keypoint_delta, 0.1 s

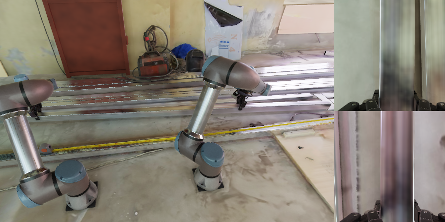R 538 940 1233, 0 100 0, 7 0 -100, 50. L -908 948 1133, 0 100 -2, -7 2 100, 50. Camera 1003, 0 62 78, 100 0 0

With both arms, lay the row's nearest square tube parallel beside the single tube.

R500486501505499463499500545 L501484502501499463495501544
